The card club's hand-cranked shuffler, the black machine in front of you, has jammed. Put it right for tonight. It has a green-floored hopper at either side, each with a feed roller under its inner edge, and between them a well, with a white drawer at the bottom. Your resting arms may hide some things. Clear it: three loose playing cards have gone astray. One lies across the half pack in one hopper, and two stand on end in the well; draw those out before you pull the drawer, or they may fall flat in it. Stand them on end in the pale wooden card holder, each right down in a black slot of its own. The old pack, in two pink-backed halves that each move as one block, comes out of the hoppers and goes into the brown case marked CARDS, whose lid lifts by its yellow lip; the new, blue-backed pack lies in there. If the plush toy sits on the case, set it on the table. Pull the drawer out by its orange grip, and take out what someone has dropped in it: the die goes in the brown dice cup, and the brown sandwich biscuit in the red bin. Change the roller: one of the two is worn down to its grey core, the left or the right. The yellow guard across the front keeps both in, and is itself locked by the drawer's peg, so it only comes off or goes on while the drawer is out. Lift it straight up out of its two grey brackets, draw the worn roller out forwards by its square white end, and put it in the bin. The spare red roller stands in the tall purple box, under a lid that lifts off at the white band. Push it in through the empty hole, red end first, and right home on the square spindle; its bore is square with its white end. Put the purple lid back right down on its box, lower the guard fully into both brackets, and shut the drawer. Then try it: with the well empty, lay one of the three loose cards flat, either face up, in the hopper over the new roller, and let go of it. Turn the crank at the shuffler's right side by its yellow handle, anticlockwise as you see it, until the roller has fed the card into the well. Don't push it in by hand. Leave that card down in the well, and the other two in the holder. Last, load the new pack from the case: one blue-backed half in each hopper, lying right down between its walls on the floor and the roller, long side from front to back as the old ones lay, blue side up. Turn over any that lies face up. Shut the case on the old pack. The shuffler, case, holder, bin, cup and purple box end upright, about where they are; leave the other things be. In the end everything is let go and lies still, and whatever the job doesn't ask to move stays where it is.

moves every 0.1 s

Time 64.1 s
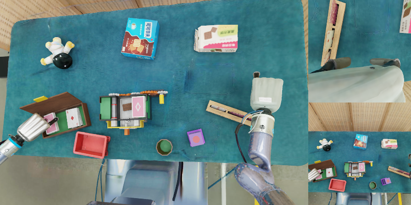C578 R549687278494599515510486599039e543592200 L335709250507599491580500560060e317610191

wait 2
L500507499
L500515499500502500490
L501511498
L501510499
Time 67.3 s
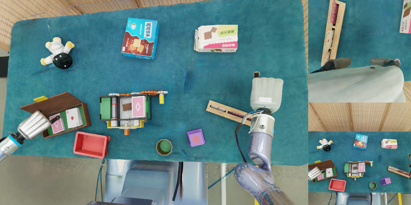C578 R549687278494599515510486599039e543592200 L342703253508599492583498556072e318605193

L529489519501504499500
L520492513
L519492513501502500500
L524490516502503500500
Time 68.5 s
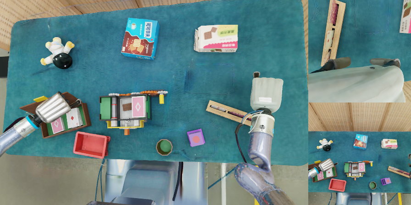C578 R549687278494599515510486599039e543592200 L372692270509600497590493543072e325598206

L535490514502504498500
L524494509
L524496506501503499500
L530496507501504500500
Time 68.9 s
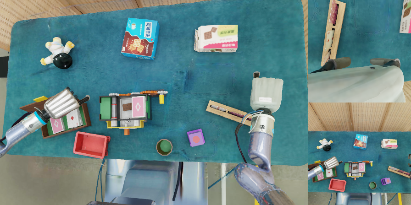C578 R549687278494599515510486599039e543592200 L383690274510600499592492539072e328598209

L537493508501505499500
L525496505501503499500
L525498502501503499500
L532499501501504499500
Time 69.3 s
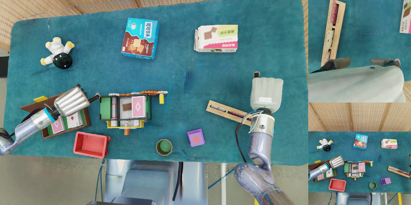C578 R549687278494599515510486599039e543592200 L395688276510599501594490533072e331599213

L539496501502505498500
L526498500501503499500
L525500497500503499500
L531502496501504499500
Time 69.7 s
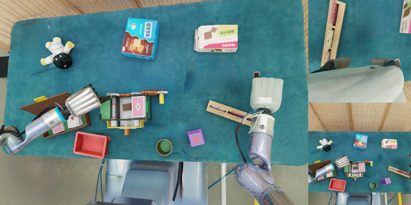C578 R549687278494599515510486599039e543592200 L405688275511599502595489529072e334601215

L538501494501505498500
L526501495500503499500
L526502494501503499500
L531503493501504499500
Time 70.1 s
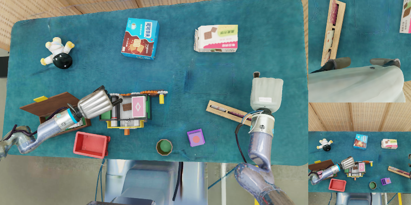C578 R549687278494599515510486599039e543592200 L418688273513599504597487522072e338605218

L538503489500505498500
L526502493500504499500
L525503492500503499500
L528504494502504499500
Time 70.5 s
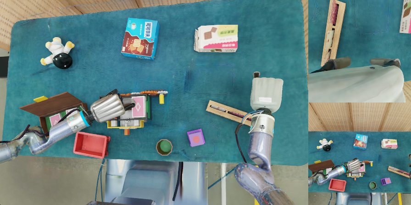C578 R549687278494599515510486599039e543592200 L430689270514599505598485516072e343610221

L529504492500504498500
L523503495501503500500
L514502497
L508507498
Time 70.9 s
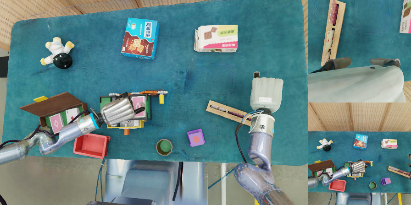C578 R549687278494599515510486599039e543592200 L438691268515599506598484512072e347613222

L506510499
L505510499500501499500
L504508500
L503507500
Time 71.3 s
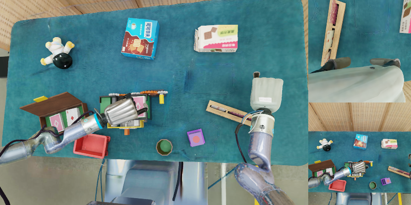C578 R549687278494599515510486599039e543592200 L439694267516599505598484511072e348616222

L504507499
L504507499
L503507500
L502504500
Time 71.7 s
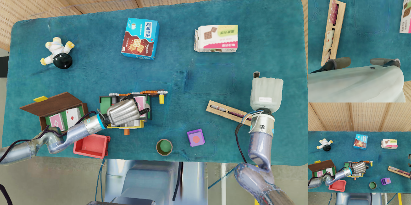C578 R549687278494599515510486599039e543592200 L441697267516599505598483511072e350619222

L501502500
hold
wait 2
L500507499
L500514498
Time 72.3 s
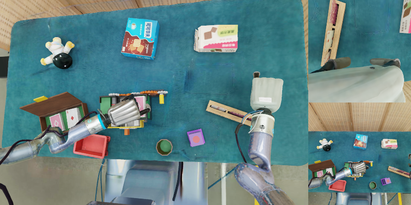C578 R549687278494599515510486599039e543592200 L441699267516599506598483511072e351620222

L499515498
L500513500
L500507500501501500471
L500502499501501500471
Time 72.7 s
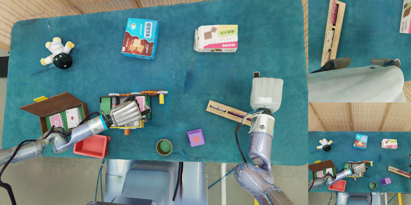C578 R549687278494599515510486599040e543592200 L441703266516599506598483510056e352623222

L500500500500500500489
L500500501500500500489
L500500501500500500489
hold
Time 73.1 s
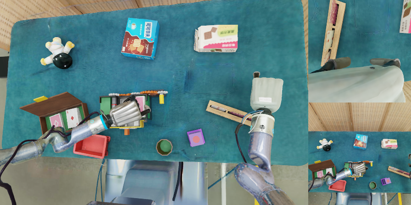C578 R549687278494599515510486599040e543592200 L440703267516599506598484510056e352622222

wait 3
L500486500
L500473500
L485476499500498500490
L470486496499497501490
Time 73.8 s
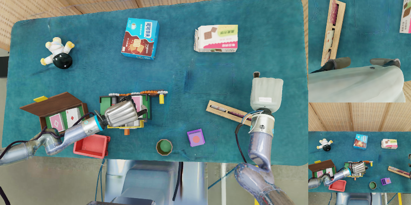C578 R549687278494599515510486599040e543592200 L439695266516598507598483510056e348618222

L467492495499496502490
L468494495500497502490
L466498494499497501490
L463500495500497502490
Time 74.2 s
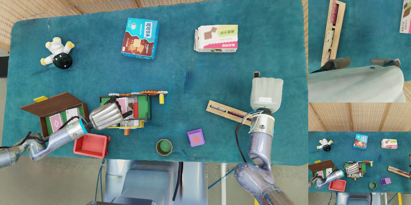C578 R549687278494599515510486599040e543592200 L423693264513599506598486515056e338612217

L476500496
L476499496499498501490
L470498494499497501490
L462500494500496502490
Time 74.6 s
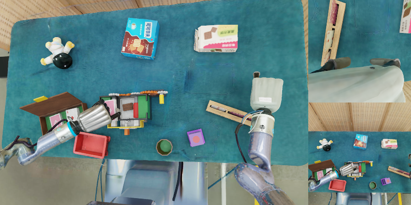C578 R549687278494599515510486599040e543592200 L412693262511599506597488519056e333608213

L476500495
L477500496500498502490
L470500495500498502490
L462502494499497502490
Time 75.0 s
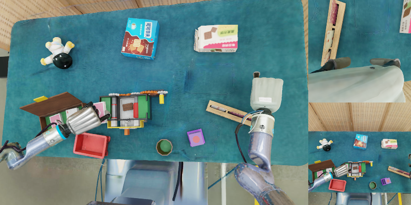C578 R549687278494599515510486599040e543592200 L400693260509599506597490522056e328604210

L476501496
L476501497500498502490
L469502495500497502490
L461504495500496502490
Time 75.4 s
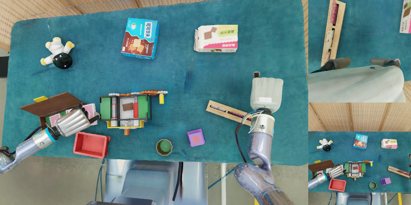C578 R549687278494599515510486599040e543592200 L389694258507600506596492526056e325602206

L476502497
L476502497500498502490
L470503495500498502490
L462506494500497503490
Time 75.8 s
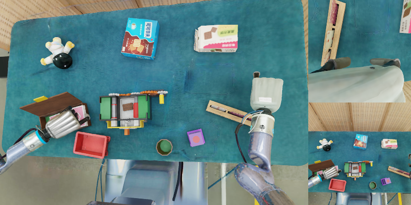C578 R549687278494599515510486599040e543592200 L377695256505600506595494529056e323601203

L476504496
L477504496500498501490
L470505495500497501490
L463508494499496502490
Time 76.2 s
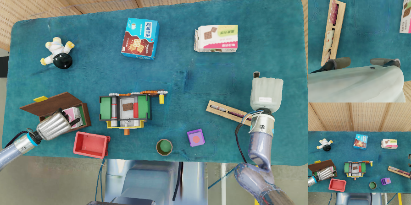C578 R549687278494599515510486599040e543592200 L366697254503600505594496533056e321601200

L477504496
L478504496500499502490
L471506494500498502490
L463509493500497502490
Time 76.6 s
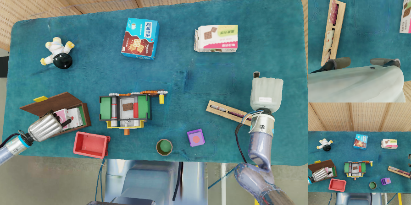C578 R549687278494599515510486599040e543592200 L354699253500600505593498536056e319603197

L477506495
L478506496500498501490
L474506495500497501490
L471507494499497502490
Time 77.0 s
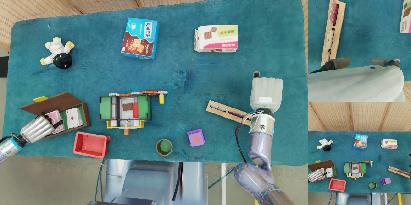C578 R549687278494599515510486599040e543592200 L345701251499600505592499539056e318606195

L479505495
L488503497500499501490
L492507497
L493510498
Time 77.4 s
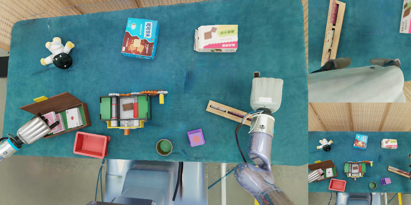C578 R549687278494599515510486599040e543592200 L339703250498600505592500540056e318609193

L494510498
L496508498
L496507498
L496506498500499501490
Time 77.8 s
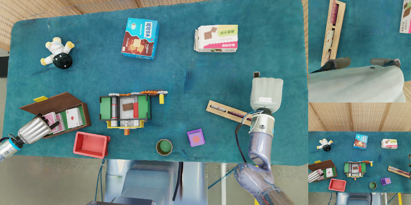C578 R549687278494599515510486599040e543592200 L337707250497600505591501540056e319613192

L496506498
L495507499
L496505499
L499502499
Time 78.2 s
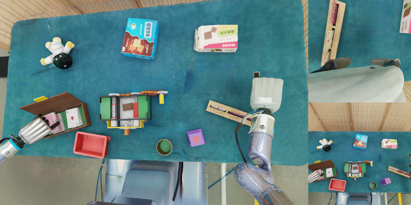C578 R549687278494599515510486599040e543592200 L335709250497600505591501541056e319616192

hold
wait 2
L499506499
L499511499
L500512499
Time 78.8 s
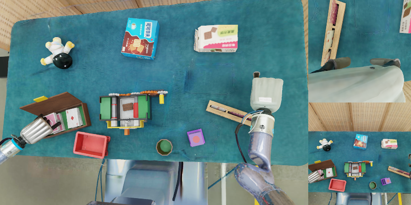C578 R549687278494599515510486599040e543592200 L335712250497600505591501541056e320619192

L501508500
L500507499
L500507499
L500507499
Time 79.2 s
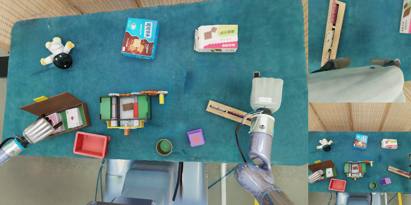C578 R549687278494599515510486599040e543592200 L335715250497600505591501541056e321622191

L500507499
L500507499
L501505499
L500502500499500500523
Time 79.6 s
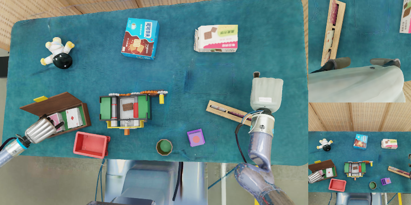C578 R549687278494599515510486599040e543592200 L335717249497600504591501541057e322625191

L499501499499500500523
L500500500500500500513
L500500500500500500505
hold
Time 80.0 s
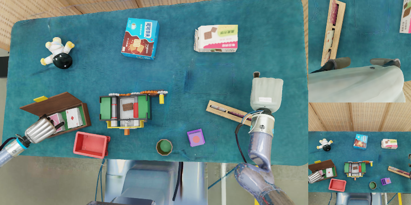C578 R549687278494599515510486599040e543592200 L335717249497600504591501541068e322625191

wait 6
L500486500
L500471500
L508464500501501500479
L519465499502503500479
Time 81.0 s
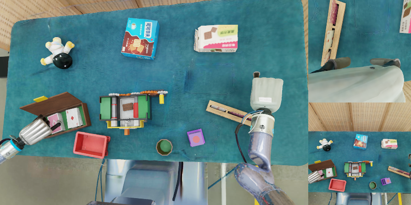C578 R549687278494599515510486599040e543592200 L339706248497600505592501539057e318613192

L529479498503505499486
L532493498504505500495
L535499495503505499500
L523499498501503499500
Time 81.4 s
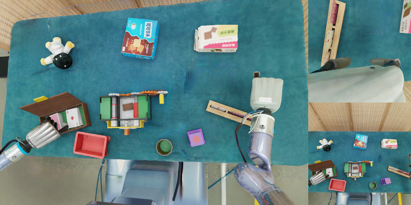C578 R549687278494599515510486599040e543592200 L352702247499599510595498532047e318607194

L522499499502504500500
L529499498503506500500
L536499496503506499500
L525501497502504499500
